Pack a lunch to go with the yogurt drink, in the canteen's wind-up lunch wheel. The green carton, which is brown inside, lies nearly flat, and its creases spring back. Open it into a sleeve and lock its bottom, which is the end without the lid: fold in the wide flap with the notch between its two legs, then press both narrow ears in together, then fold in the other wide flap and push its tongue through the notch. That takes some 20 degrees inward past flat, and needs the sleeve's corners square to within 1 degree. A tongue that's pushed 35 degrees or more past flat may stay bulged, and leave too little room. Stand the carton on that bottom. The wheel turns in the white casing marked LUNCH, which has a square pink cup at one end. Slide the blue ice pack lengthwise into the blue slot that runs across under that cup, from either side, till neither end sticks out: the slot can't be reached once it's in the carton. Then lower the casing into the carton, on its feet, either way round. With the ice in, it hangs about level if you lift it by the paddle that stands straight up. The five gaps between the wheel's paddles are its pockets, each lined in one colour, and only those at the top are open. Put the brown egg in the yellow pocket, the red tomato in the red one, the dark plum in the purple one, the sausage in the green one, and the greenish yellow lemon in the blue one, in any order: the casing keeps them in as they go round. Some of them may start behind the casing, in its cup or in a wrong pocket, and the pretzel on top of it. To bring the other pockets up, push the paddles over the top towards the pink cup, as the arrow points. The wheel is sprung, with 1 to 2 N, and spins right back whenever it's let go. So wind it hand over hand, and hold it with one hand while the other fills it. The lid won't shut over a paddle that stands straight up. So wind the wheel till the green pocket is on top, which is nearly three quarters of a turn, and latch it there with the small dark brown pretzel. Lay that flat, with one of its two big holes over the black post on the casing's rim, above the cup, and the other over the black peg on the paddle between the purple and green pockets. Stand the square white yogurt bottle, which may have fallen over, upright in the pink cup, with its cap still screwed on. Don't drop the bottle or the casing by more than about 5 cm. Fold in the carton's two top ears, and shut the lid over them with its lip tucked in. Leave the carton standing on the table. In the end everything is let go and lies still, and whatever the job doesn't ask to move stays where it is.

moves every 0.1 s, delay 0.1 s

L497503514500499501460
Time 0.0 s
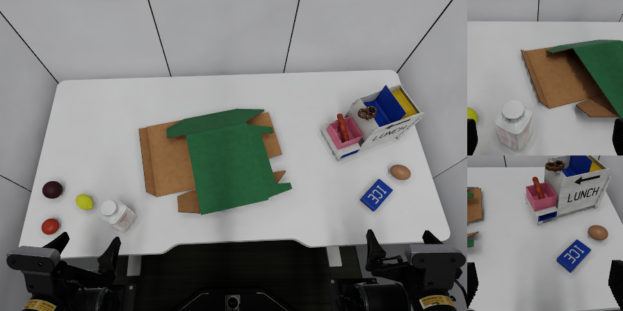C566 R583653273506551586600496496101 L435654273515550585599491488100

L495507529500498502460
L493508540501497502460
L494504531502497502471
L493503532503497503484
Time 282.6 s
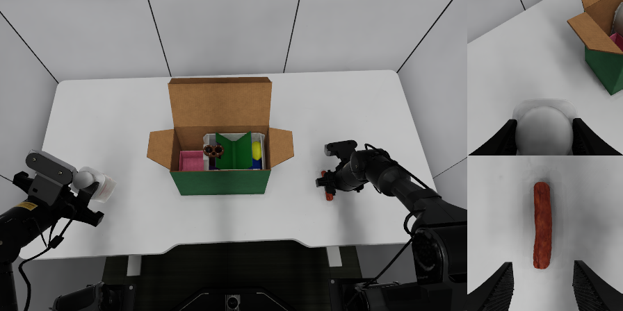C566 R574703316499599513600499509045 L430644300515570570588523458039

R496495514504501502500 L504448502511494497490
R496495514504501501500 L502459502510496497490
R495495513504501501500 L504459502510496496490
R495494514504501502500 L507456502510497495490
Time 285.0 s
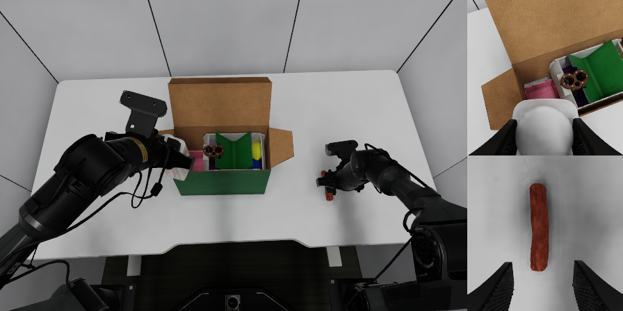C566 R574703316500599513600499509045 L472640317517582554595500470039

R495493513505501502500 L508499532502485498490
R494494513504501502500 L505495523503490498490
R494493513504501502500 L503494519504492498490
R494493514505501502500 L501492518504492498490
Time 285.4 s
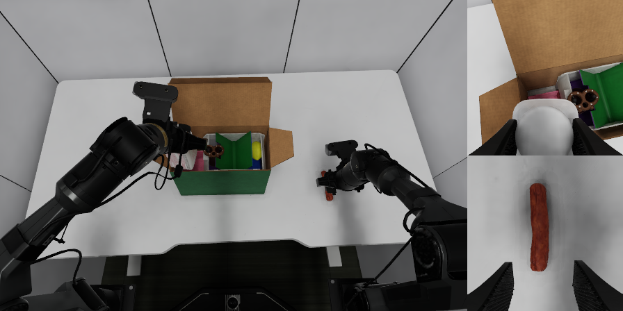C566 R574703316500599513600499509045 L474643325510583555598500482039

R494493514505501502500 L501491519504492498490
R494493513504501502500 L501491518504493498490
R494493513504501502500 L500492515504494498490
R494493513505501502500 L500491514504494498490
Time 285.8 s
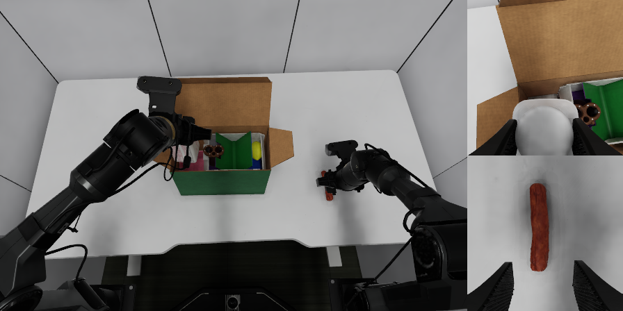C566 R574703316500599513600499509045 L475643329506582556599500489039

R494493513505501502500 L500491513504494498490
R494493513504501502500 L500491513505495498490
R494493514504501502500 L499491513505495498490
R494493513505501502500 L499490510504497498490
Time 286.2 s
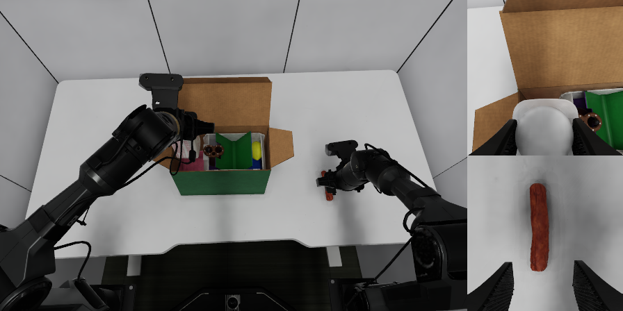C566 R574703316500599513600499509045 L475644332504582557600500494039

R494493513505501502500 L499488508504498498490
R494493514504501502500 L499488506504499498490
R494493513504501502500 L499489505504499499490
R494493513504501502500 L499489504504499499490
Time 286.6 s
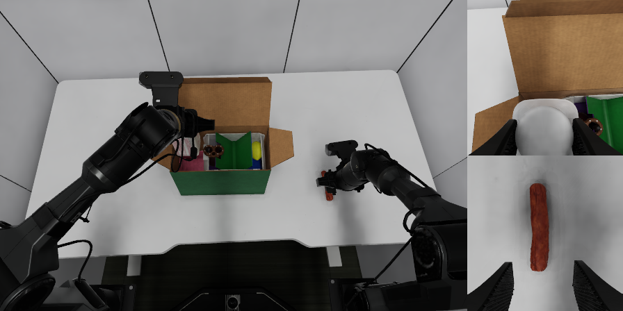C566 R574703316500599513600499509045 L475644333503582557600499496039

R495493513505501502500 L499489504504499499490
R494493513504501502500 L499489504504499499490
R494493513504501502500 L499489504504499498490
R494493514505501502500 L499489504504499498490
R494493513504501502500 L499489504504499499490
R494493513504501502500 L499489504504500499490
R494493513505501502500 L499489504504500499490
R494493513504501502500 L499489504504500499490
R494493513504501502500 L499489504504500499490
R494493513505501502500 L499489504504500499490
R494493513504501502500 L499489504504500499490
R494493513504501502500 L500490504503500499490
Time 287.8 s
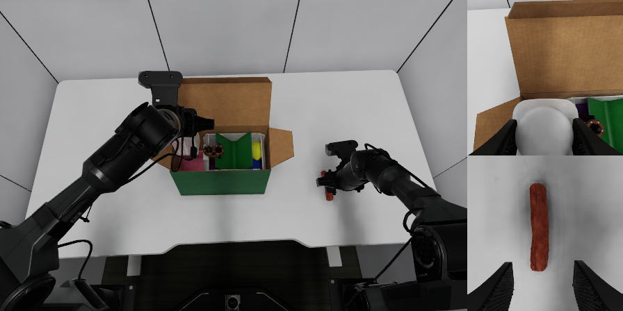C566 R574703316500599513600499509045 L475644333502581558600500496039

R494493513505501502500 L500492503
R494493513505501502500 L500495501
R495493513504501502500 L500497501
R494493514504501502500 L500498501
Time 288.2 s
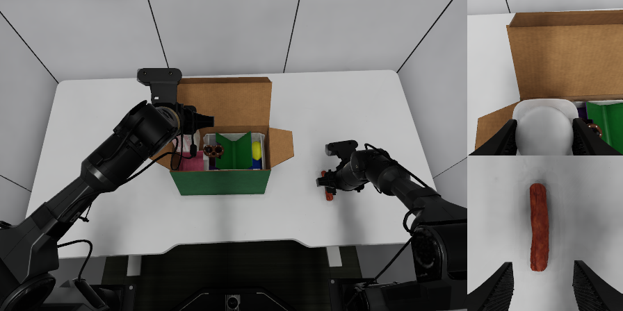C566 R574703316500599513600499509045 L475642334503581559600499496039

R494493513505501502500 L500498500
R494493513505501502500 L500498500
R494493513504501502500 L500498500
R494493513504501502500 L500498501
R494493513505501502500 L500502499500499500490
R494493513505501502500 L500506498500498501490
R494493513504501502500 L501509497499497501490
R494493513504501502500 L502513495498497502490
R494493513504501502500 L502519496498498502490
R494493513504501502500 L502526497498498502490
